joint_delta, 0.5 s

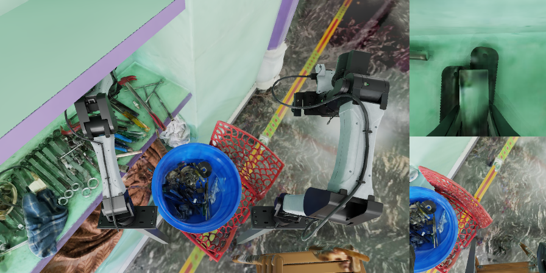R joints -13 76 99 -84 -6 -11, 273 -325 306, 47 0 -88, -1 -100 -1, 98. L joints 13 146 126 -49 -19 -40, 547 459 19, 26 40 -88, 83 -55 -1, 23. Camera -146 6 868, 49 -1 -87, 0 -100 1

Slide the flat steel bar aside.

L501503508493501501511
